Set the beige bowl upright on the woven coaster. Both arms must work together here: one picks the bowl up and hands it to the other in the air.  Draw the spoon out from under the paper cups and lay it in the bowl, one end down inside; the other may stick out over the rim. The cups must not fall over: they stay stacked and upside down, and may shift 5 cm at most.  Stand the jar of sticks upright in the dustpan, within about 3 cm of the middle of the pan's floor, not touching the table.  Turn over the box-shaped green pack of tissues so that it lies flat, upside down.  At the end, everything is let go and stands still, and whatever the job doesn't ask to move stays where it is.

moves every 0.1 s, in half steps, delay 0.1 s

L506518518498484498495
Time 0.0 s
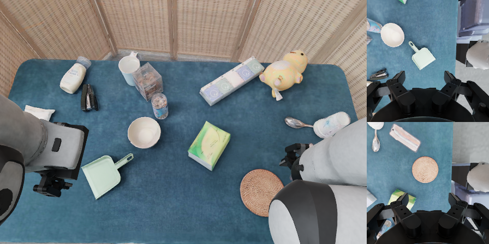C568 R560643270501600497496497400085e554557153 L438641280501600500492500400085e429557162

L512536536496468494495
L517556554494454492492
L519570564492448490495
L521574570490446492492
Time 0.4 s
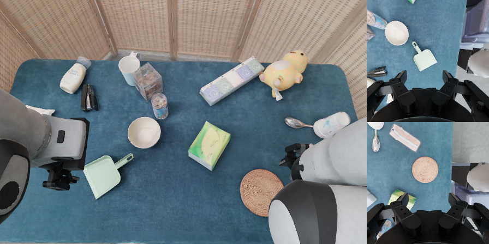C568 R560643270501600497496497400085e554557153 L439644284503600501506501400077e430555166

L521574572490444492495
L523570574490444492492
L523570574490444490495
L523570574488444490492
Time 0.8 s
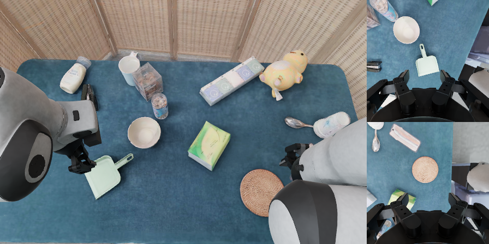C568 R560643270501600497496497400085e554557153 L441654292508600500533497406067e432551180

L521570574488444490495
L523572576486444492492
L523572576486444492495
L525572576486444492493
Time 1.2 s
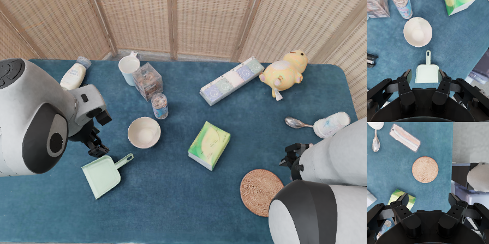C568 R560643270501600497496497400085e554557153 L444663301513599498557491418057e433549195

L525574576486444492500
L525574576484446492500
L525574576484446492500
L519556560488460492500
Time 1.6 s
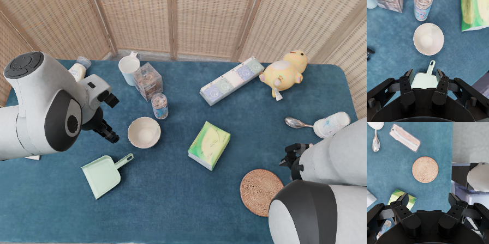C568 R560643270501600497496497400085e554557153 L447672310517599496576485437051e433550210

L517552556488464494500
L517548552490464494500
L517544550490466494500
L516536538492474494500
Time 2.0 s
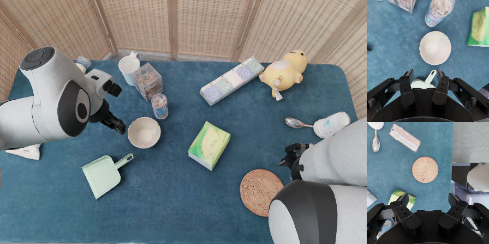C568 R560643270501600497496497400085e554557153 L449679317520598495586480453051e433552221

L514534534494478496500
L512530532494480496500
L512528530494480496500
L512526528494482496500
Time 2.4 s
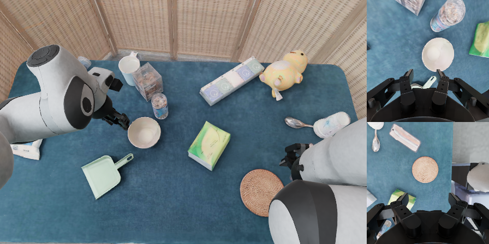C568 R560643270501600497496497400085e554557153 L450682321522597494590477464051e433555227

L512526526496482496500
L512526524496484496500
L512526524496484496500
L510524522496486498500
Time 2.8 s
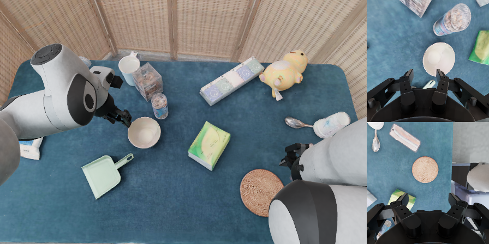C568 R560643270501600497496497400085e554557153 L451684323523597494592476470051e433556230

L510518518498490498500
L508514514498492498500
L508512510
L508510508
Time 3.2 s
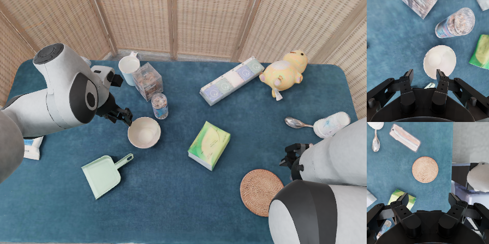C568 R560643270501600497496497400085e554557153 L451686325524597494593475473051e433557232

L508510508
L508510506
L506508506
L502504504
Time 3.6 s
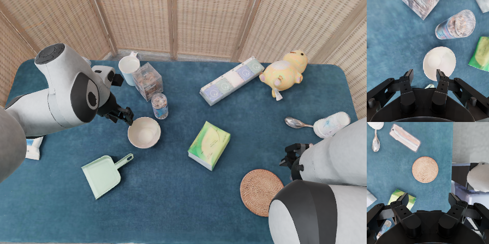C568 R560643270501600497496497400085e554557153 L452687325524597494593475475051e433557233

hold
hold
hold
hold
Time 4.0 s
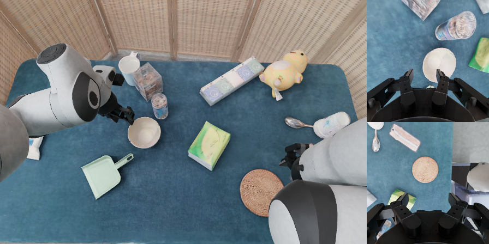C568 R560643270501600497496497400085e554557153 L452687326525597494593474475051e433558234

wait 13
R480500516500484502495 L504522494500502500491
R462500530500470506495 L506544492500502500491
R441500545502456508492 L508566492500502500489
R431502557500450510500 L510584496500502500494
R427506563500446512493 L510584498500502500494
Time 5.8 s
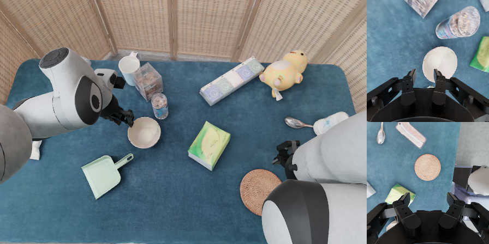C568 R555642273501600499512499401075e556556156 L453692324524597493594475476037e433559236

R427508565500446514500 L510578502
R427508567500446514491 L510562504
R429508565500446514495 L510548506
R429506565500446514492 L508532508
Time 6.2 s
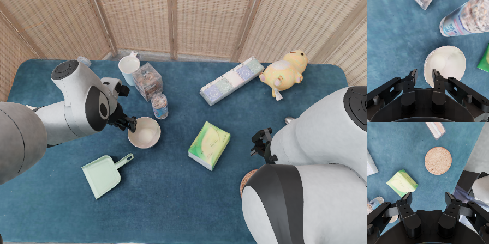C568 R546642280497600500535501406068e559553162 L454700323524597492594474476034e433561240

R429506565500444514500 L506522508
R427506567502444512492 L504516510504502498466
R427506567502446512495 L504514510504502498466
R427510565504446512492 L502494502502502500470
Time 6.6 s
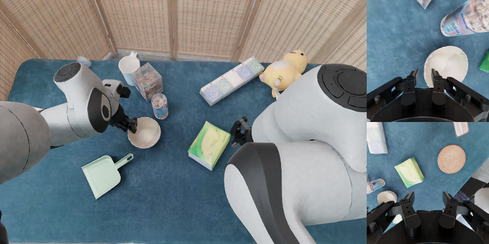C568 R536642287492600500559505419059e560551171 L454702323525597493594474476025e433562242

R429514565504446512500 L498474496502502500480
R435524561504446512494 L506458486502498500490
R439532559504446512500 L514444478502496500494
R443544555506446512500 L534440464500490500494
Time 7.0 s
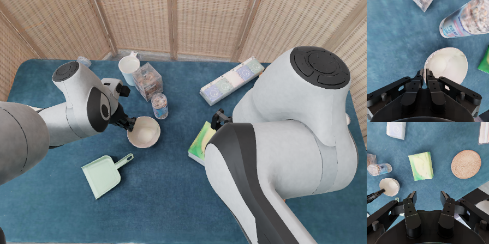C568 R527643295488599500577510437051e559549181 L454700324525597494594474475006e434561240

R445554553508446512500 L553440455498486500494
R449562549508446512500 L567442449496482500494
R451568545508446512500 L573444447496482500494
R453572543510446510494 L573446447496480502494
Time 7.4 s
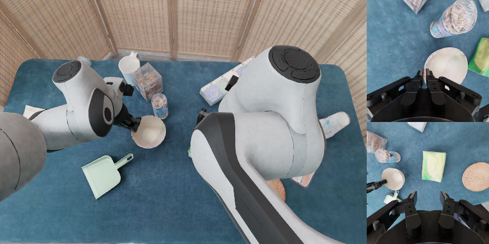C568 R519651301483598501592516464050e557549191 L462692320526597497595474482006e435557232

R453574545510446510494 L569448449498480502494
R457570543510450510495 L563450451498480500494
R462564540508456510500 L553456457498482500494
R466554538508462508500 L542462463498482500494
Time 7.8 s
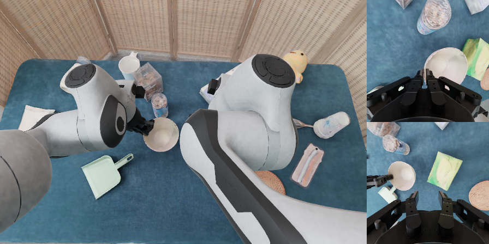C568 R514661305478598500597521488043e554549199 L473685314526597498596474490006e438554225

R476538530506474506500 L526474472498488500494
R482522524504484504500 L522478476498490500494
R488512518502492504500 L520482478498490500494
R490506514502494504500 L522482478498490500494
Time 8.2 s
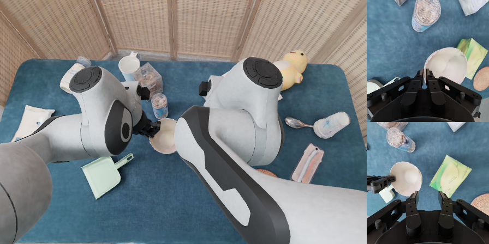C568 R512665307477597500597523498043e553550204 L476682312526597499596474494006e438553220

R492504512 L522482478498492500494
R492506512 L522482480500492500494
R492506510 L520482480500492500494
R494506508 L520482482500492500494
